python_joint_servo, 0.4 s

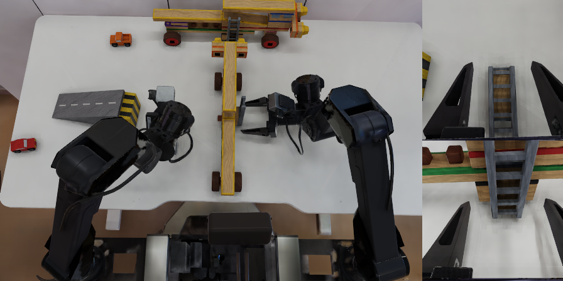R joints 16 147 -56 -50 69 -39, 375 -63 33, 1 97 -24, 100 -2 -1, 74. L joints -37 124 -41 -39 27 -24, 386 136 60, 76 -1 -65, -2 -100 0, 58. Camera -1 33 954, 32 0 -95, 0 -100 0
right.servo_j([0.280, 2.568, -0.984, -0.865, 1.199, -0.677])
right.gripper.move(0.074)
left.servo_j([-0.642, 2.165, -0.714, -0.675, 0.480, -0.427])
left.gripper.move(0.058)

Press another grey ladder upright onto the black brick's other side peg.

right.servo_j([0.339, 2.608, -0.993, -1.013, 1.146, -0.560])
left.servo_j([-0.642, 2.254, -0.675, -0.808, 0.479, -0.426])
